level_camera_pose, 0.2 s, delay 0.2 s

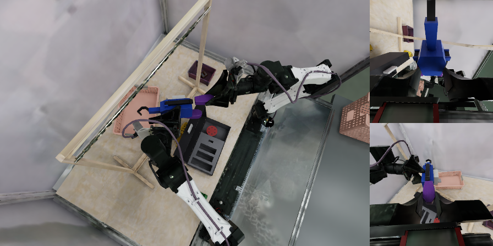R 84 603 288, -99 6 -12, -10 26 96, 34. L -31 637 239, 6 23 97, -1 -97 24, 62. Camera 1007, 0 95 31, 100 0 0
R521651322401506488490526596034 L492659310506523597499403524062

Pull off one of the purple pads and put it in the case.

R524648323401502489490526596000 L492661309505526596498404526022
